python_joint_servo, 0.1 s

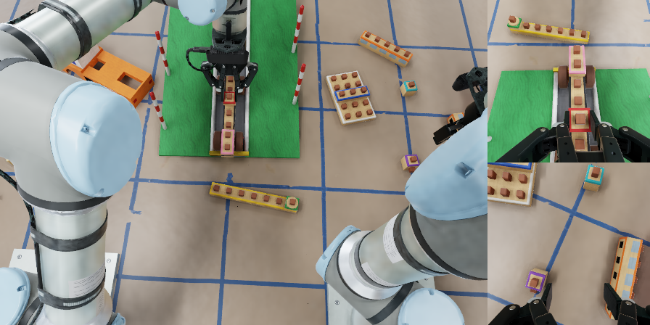R joints 49 -89 126 -131 -84 -64, 434 -539 99, 11 5 -99, 38 -93 0, 71. L joints -110 -125 -74 -94 82 160, 507 7 114, -42 -1 -91, -2 100 0, 31. Camera -4 -44 900, 39 1 -92, 5 -100 1
right.servo_j([0.851, -1.553, 2.203, -2.283, -1.470, -1.112])
right.gripper.move(0.071)
left.servo_j([-1.923, -2.174, -1.293, -1.638, 1.437, 2.789])
left.gripper.move(0.031)

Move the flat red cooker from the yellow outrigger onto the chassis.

right.servo_j([0.838, -1.505, 2.151, -2.268, -1.494, -1.082])
left.gripper.move(0.000)
